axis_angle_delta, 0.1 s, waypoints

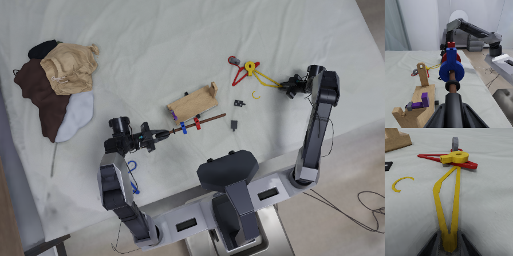R 401 -489 19, 47 44 -77, 70 -72 1, 20. L 336 143 260, -4 -88 -47, -100 4 1, 20. Camera 173 82 1302, 14 -5 -99, -34 -94 0

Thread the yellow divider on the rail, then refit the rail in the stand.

right position: -0.3 0.0 0.0; rotation: 0.76 -0.53 -0.37 0.8; gripper: 1.7
left position: -0.1 0.1 0.1; rotation: -0.73 -0.59 0.34 0.5; gripper: 0.0
